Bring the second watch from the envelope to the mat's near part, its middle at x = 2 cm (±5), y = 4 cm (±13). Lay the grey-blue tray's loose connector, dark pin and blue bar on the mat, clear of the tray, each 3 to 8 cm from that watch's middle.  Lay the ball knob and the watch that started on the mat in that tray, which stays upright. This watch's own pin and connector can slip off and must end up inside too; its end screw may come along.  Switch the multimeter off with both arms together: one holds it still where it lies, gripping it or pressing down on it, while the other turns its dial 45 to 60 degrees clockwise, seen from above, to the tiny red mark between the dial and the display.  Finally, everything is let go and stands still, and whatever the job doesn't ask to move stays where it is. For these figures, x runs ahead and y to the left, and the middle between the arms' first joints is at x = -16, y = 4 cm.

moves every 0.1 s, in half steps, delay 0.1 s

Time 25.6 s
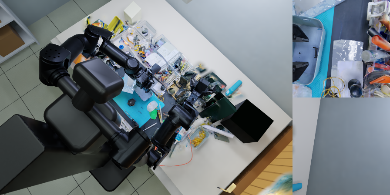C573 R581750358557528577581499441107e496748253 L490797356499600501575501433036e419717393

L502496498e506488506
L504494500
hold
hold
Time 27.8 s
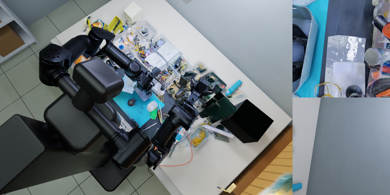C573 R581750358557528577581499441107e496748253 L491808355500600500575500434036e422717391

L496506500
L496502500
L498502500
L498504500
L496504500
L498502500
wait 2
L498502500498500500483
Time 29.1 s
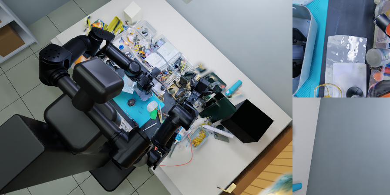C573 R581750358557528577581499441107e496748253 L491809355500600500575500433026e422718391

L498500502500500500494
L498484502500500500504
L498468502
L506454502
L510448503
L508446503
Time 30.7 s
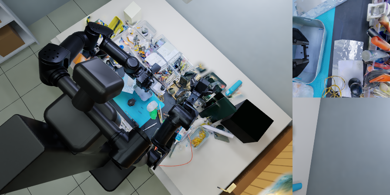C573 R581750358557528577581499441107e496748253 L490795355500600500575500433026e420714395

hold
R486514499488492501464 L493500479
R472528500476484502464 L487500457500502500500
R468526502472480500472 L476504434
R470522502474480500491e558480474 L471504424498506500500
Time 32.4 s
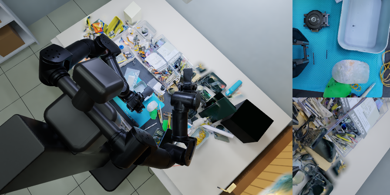C573 R556775356517582554598482496071e528732254 L479799320501600501572500430026e427721385

R470528502470478500500 L486518469498504500500e519500487
R472528502470478500500 L491520479
R470528500470478500500 L495524486
R472528502470478500500 L495526490
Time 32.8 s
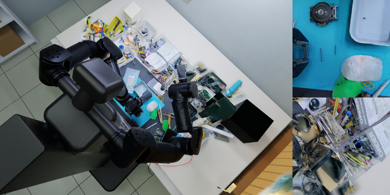C573 R549782355508593536598486515071e535725263 L477802316501600500571499429026e430722383

R468528504470478502500 L495526492
R486514505484488499500 L496516494
R488510505486488499500 L496512494
R482518499482486501500e511466543 L498512494
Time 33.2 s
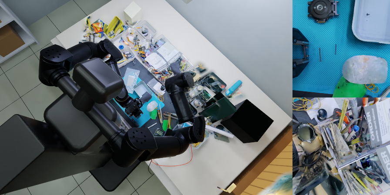C573 R543787355503598521595491529071e538719273 L476806315501600500571500429026e430724382

R480518503482486499500 L498514496
R498504504490492497500 L498508496
R494504504492494499500 L496506496
R492508499490494499500 L496506494
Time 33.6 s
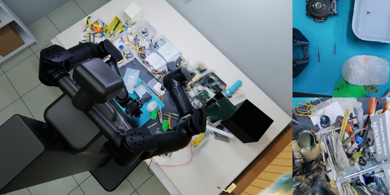C573 R540790355501599511593495537071e539714280 L476807315501600500571500429026e430724381

R488510501490492499500 L496508494e508498497
R492510503490492501500 L498508496e508496497
R492508501490494501500 L500506500
R494508502492494499500 L500506500
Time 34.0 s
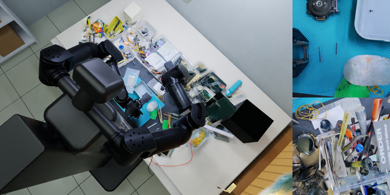C573 R537792355500600503591499542071e538712284 L476808314500600500571500429026e430724381

R494506502494496500500 L500504498
Re503486510
Re504488506 L500502496
R506496502 L498502496
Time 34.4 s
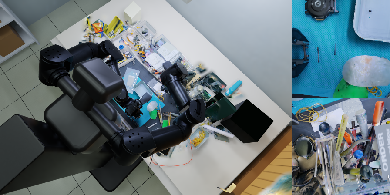C573 R536794355499600500590501544071e538710287 L476809314501600500571500429026e431724381

hold
hold
hold
hold
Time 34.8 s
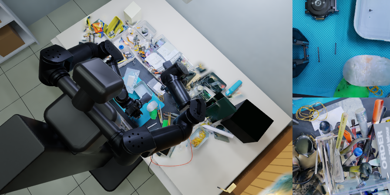C573 R537793355500600500590500544071e538710287 L476809314501600500571500429026e431724381

L500498498500500500535
L500496500500500500535
L500488500500500500525
L500480502500500500507
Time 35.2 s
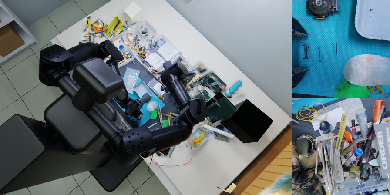C573 R537793355500600500590500544071e538710287 L476809314500600500570500429056e431724381

L499466518500502500500
L494458534
L488470551
L482488559502502500500
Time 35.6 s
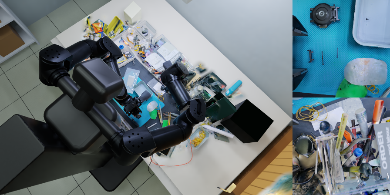C573 R537793355500600500590500544071e538710287 L474803317500600499569499428059e429721385

L482496559
L485498549500502500500
L487498541
L492498528
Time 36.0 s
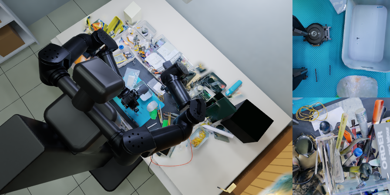C573 R537793355500600500590500544071e538710287 L471802327500600499568500427059e423716392

L494498522e501478514
L493498520e503478514
L494498526502502500500
L495498520
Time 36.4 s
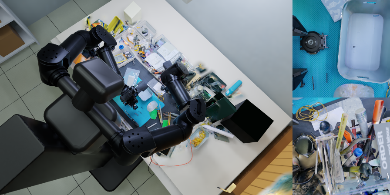C573 R537793355500600500590500544071e538710287 L469802331500600499568499426059e422713394

L497498518
L495498518
L495498518
L497498514
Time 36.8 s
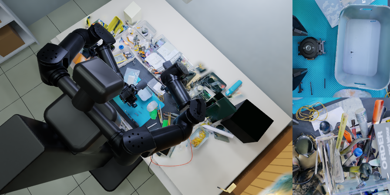C573 R537793355500600500590500544071e538710287 L468802334500600499567500426059e420711396

L499498508
L500498504
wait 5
R502504494508488505500 L500512502
R505508490515476509500 L500524502502498500500
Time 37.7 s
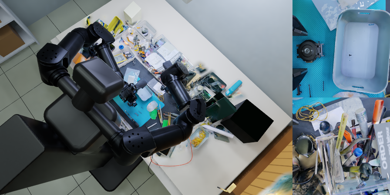C573 R536793355499600501589500545071e539709286 L468802335500600499568500426059e420711397

R511514483515474509500 L500530502
R509516487515476509500 L498528496
R503528492508484505500 L500522498
R498538494502494502500 L500516498
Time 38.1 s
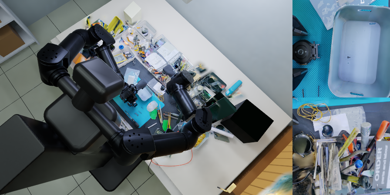C573 R538796354492599512580500560071e544708277 L468807336500600500568500427059e420712395

R492536497 L500512498
R494528500 L500508498
R494524502 L500506496
R494520502 L500504496
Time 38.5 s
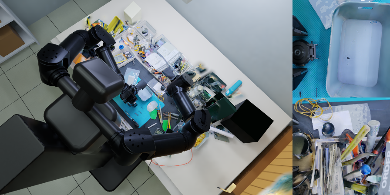C573 R537802354490599512579500561071e543710276 L468808336500600500568501427059e420713395

R494518500 L500504496
R496518500
R494518502
R496518500
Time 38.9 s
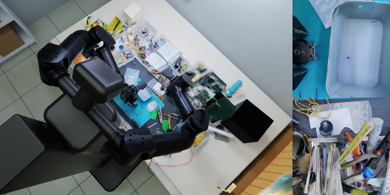C573 R537805354490599512579500561071e541712277 L468809336500600500568501427059e421713395

R494510500
R496506500
R496502500
hold
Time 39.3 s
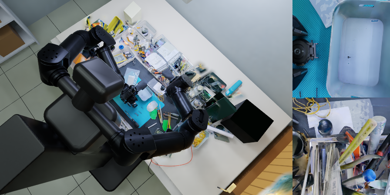C573 R537807354490599512579500561071e541713278 L468809335500600500568501427059e421714395

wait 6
R500500500500500500463 L500500500500500500480
R500500500500500500463 L500500500500500500480
R500500500500500500473 L500500500500500500486
R500500500500500500474 L500500500500500500490
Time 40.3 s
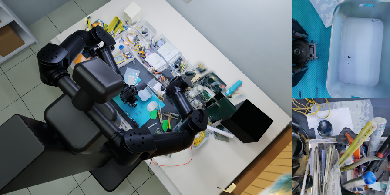C573 R536807354490599512579500561061e541713277 L468809335500600500568501427050e421714395

R500500502500500500474 L500500500500500500490
L500500500500500500490
R500498500 L502486502
R500496500 L502472502
R498476498 L508458507500504498490
R496458498 L511452511500510498490
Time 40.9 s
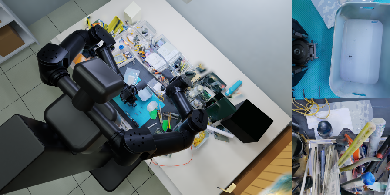C573 R536806354490599512579500562061e541712277 L468806335499600500568501426050e421712395

R490446499 L513452515500514498490
R486444497 L515452517500516498490
R490466499 L511470513502508500490
R500486502 L507488509
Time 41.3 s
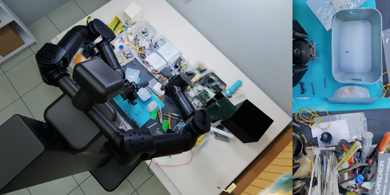C573 R534798353490599512579500562061e543710275 L470798337500600500560500420050e421707398

R502496500 L502498502
R502496502
R502496502
R502496502
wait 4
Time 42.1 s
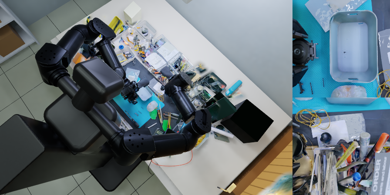C573 R534796353490599512579500562061e544709275 L470797338500600500560501420050e422706399

hold
L511496515
L522492530
R500500476 L535494545
R499498454 L537498551
R495502433 L531500546
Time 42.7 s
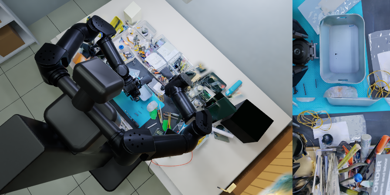C573 R534796350491599512579500562061e545709272 L474796343499600500560500420050e422703400

R489504427 L525500538
R487504429 L520500529
R475506434 L520500527
R458506439 L518500523e496500502
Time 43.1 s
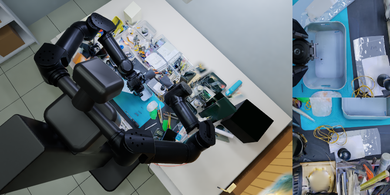C573 R532796337491599513579499561061e547708261 L479796350499600500560501420050e423700400

R448508440 L519498521e496502502
R444510446500492502490 L513504519
R439510450500488502490 L511508519
R437512452498486502490 L511510517
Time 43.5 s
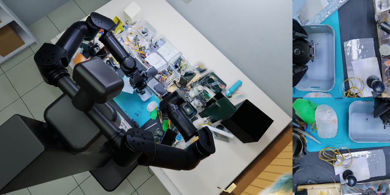C573 R523796327490599513577499564061e546710253 L482796354500600501560501420050e424700400

R433512453498486500490 L511514513
R433512457500486500490 L507518509
R435512461500486502490 L504520506
R434512469498486502490 L498522502
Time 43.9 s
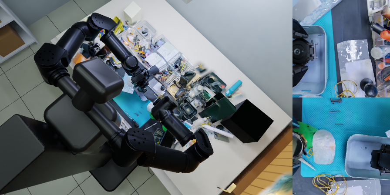C573 R510798319489599512571499571061e545712250 L485798357500600501560500420050e425701400

R427512479498486502490 L496524500
R437510490500488502490 L494520498
R436512500500488502490 L494520496
R431512511500488500490 L496522498
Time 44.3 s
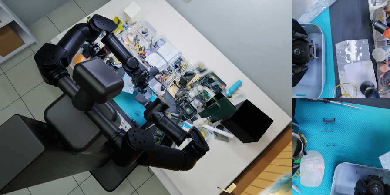C573 R498800316488599510565500576061e542716253 L485802357500600501560501420050e426702399

R443508510500490500490 L496518498
R451508519500490502490 L496516498
R448512530500488500490 L496518498
R443512538500486500490e477516571 L494518498
